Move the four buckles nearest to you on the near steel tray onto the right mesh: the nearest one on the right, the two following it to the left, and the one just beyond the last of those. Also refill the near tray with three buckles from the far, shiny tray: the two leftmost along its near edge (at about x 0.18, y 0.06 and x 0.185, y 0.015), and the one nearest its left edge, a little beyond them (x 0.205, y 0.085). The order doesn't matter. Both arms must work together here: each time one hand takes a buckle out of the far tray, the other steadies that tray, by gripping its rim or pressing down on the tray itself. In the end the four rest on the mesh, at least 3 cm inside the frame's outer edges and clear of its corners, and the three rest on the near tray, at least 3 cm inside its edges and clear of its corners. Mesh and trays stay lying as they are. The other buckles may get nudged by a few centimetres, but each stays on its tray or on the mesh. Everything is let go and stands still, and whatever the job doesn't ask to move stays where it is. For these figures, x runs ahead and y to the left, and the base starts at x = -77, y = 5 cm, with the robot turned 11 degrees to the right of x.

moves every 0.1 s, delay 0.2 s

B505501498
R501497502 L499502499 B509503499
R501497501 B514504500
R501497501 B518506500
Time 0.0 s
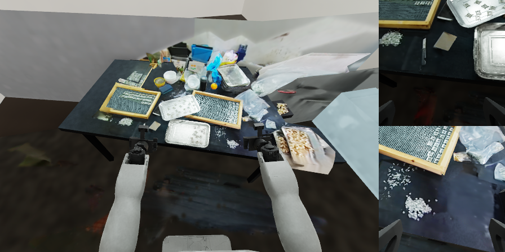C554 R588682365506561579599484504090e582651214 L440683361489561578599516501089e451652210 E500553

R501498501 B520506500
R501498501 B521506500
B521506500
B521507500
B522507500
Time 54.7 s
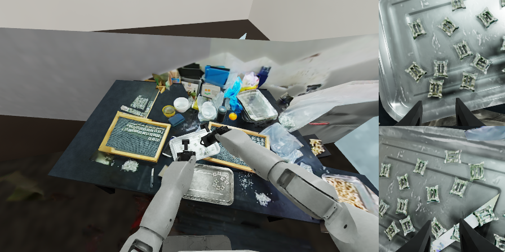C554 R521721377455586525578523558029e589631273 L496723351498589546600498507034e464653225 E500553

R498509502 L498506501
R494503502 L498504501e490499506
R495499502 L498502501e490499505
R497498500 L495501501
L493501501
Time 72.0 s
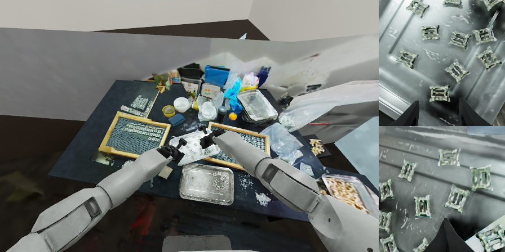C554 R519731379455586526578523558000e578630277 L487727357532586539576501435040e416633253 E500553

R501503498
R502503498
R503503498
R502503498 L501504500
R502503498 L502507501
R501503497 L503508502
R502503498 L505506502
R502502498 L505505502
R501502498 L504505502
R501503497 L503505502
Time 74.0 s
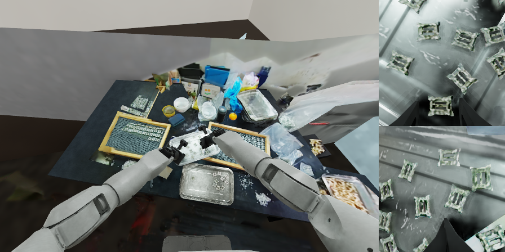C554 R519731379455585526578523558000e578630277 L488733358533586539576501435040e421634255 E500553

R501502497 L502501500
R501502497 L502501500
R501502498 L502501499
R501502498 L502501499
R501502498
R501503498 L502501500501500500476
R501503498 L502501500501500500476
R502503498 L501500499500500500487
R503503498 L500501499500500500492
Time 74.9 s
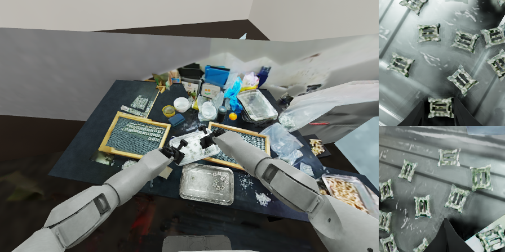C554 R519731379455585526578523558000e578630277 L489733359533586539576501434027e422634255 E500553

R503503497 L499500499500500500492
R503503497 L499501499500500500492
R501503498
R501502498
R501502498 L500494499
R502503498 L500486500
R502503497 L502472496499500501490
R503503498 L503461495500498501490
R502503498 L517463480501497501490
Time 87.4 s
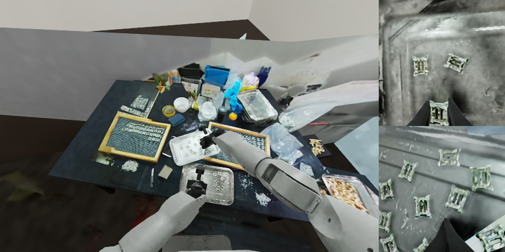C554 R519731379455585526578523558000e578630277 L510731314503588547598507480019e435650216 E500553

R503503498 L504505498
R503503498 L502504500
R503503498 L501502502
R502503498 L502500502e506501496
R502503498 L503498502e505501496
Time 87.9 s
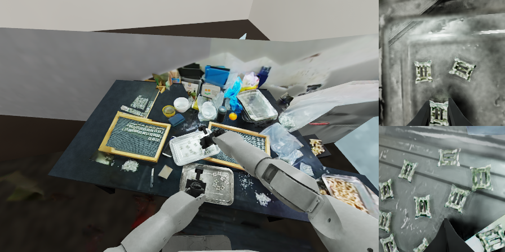C554 R519731379455585526578523558000e578630277 L509734315503588547598507481019e437651215 E500553

R503503498 L503499500
R503503498
R503503498
R502503498
R502503498
R502502498
R500498502 L500500500500500500515
R497493506500500500500 L500499500500500500515
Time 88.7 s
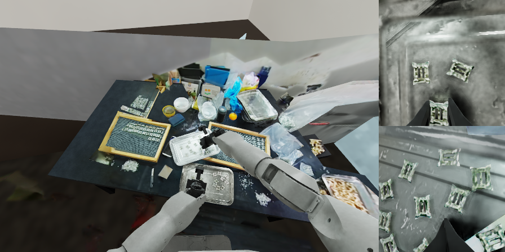C554 R519731379455585526578523558000e578630277 L510734315503588548598507481019e438651214 E500553

R496480508500501500500 L501498500500500500513
R496469510501502500500 L500498500
R498452506502506500500 L499492500
R506442503503510499500 L500485500
R525446488503514498500 L500470499e501501486
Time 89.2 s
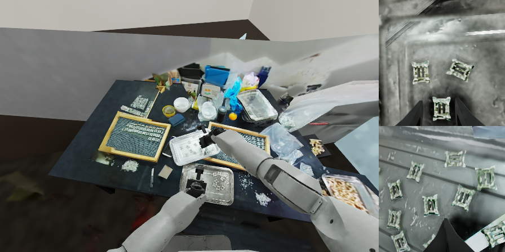C554 R518726378458587525580523556000e582631275 L510734315503588547598507481033e438651213 E500553

R541457476503516497500 L498460498e501501481
R556473466502519496500e544521443 L500454491
R566483462502521495500e542519439 L505453485
R570486461502522495500e539515440 L504462484
R571486462502523495500e536511441 L500473486
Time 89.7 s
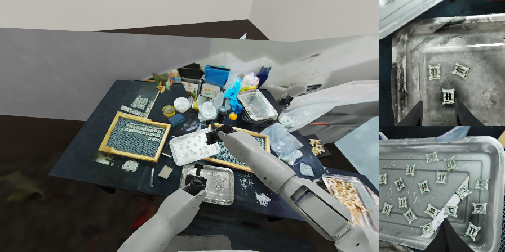C554 R532708372470588537592517536000e598638259 L510716315502588548598508481033e438652208 E500553

R564485466502520496500e534505450 L496483492e504500484
R557486470503516496500e533500458 L497488493e506500486
R542489479502510498500 L501492494
R528491489502506499500 L504493495
R515490497502504500500e519491497 L501496498
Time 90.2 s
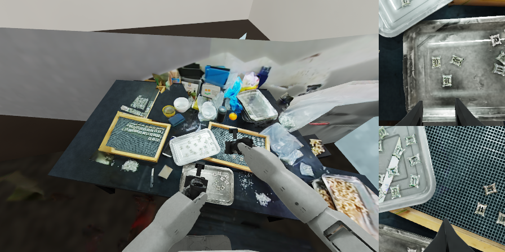C554 R560706356489589543599508508000e613641237 L509705310502588548598508481033e439651201 E500553

R508488502503503501500e520488503 L500499498
R510487506503502500500
R513486510504503499500
R504486510503501500500 Le506501495
R499489508e506494507 Le506501495
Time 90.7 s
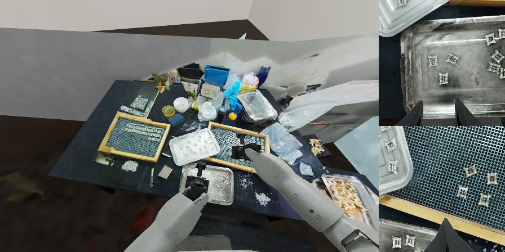C554 R568706351493590543600507502000e621639233 L510704310503588548598507481033e439651200 E500553

R499490508e506495507
R500489510503501501500
R502487513503502501500
R501487512503501501500
R499491508
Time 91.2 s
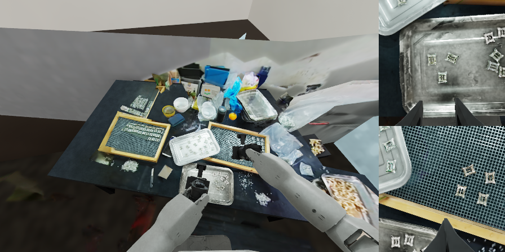C554 R568706350493590543600507502000e623637233 L510704309503588547598507481033e441652199 E500553

R498495503
hold
hold
hold
hold
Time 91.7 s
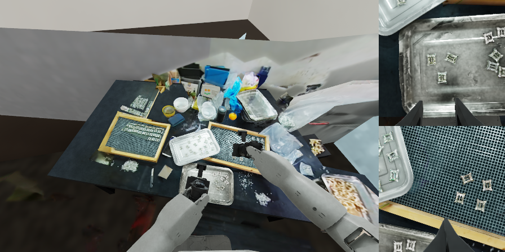C554 R568703353493589546600508502000e623637234 L510704309503588547598507481033e441652199 E500553

R500500500500500500540
R500500500500500500540
R500500500500500500531
R500500500500500500510
hold
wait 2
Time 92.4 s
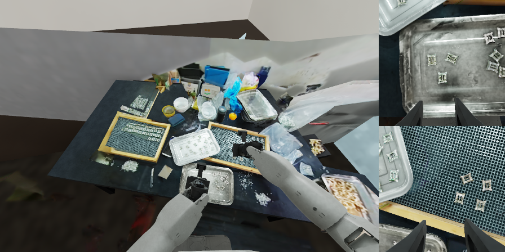C554 R568703353493589546600508502039e623637234 L510704309503588547598507481033e441652199 E500553

hold
hold
hold
hold
hold
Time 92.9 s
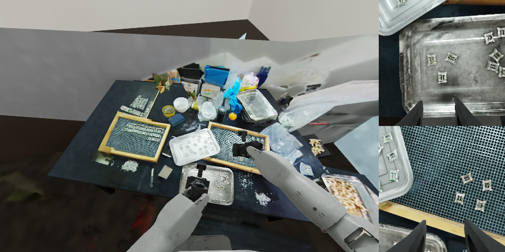C554 R568703353493589546600508502039e623637234 L510704309503588547598507481033e441652199 E500553

hold
hold
hold
hold
hold
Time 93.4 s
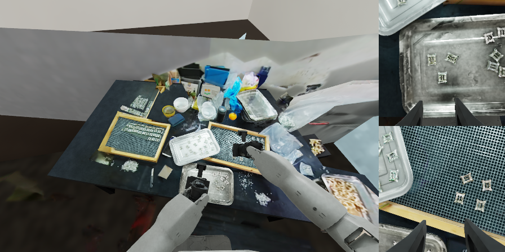C554 R568703353493589546600508502039e623637234 L510704309503588547598507481033e441652199 E500553

done
